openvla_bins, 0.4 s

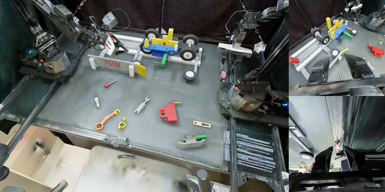R 416 -144 918, -11 76 64, 95 26 -15, 34. L -91 -218 814, 72 0 69, 50 69 -52, 42. Camera 708, -1 -59 -81

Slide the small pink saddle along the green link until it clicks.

126 138 136 128 128 128 144 128 128 128 128 128 128 182
